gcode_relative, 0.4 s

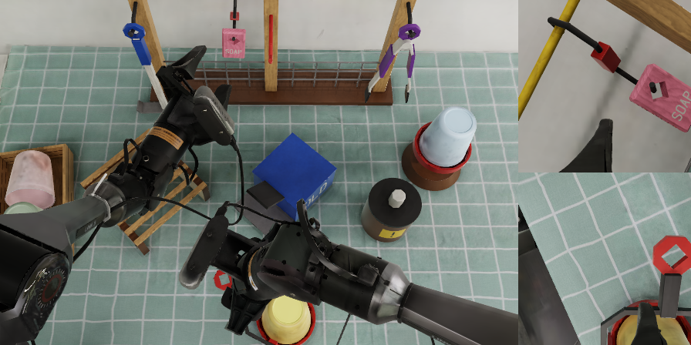R 163 35 141, 12 26 -96, 92 -39 1, 43. L 483 94 165, 91 -40 -10, -28 -43 -86, 74. Camera -4 -1 862, 41 2 -91, 2 -100 -2

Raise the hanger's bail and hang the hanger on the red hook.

T1 G91 G1 X-0.1 Y-0.8 Z0.7 A0.4 B0.1 C-0.1 S42.0
T2 G91 G1 X-49.5 Y40.8 Z34.6 A-16.7 B16.9 C4.8 S74.3
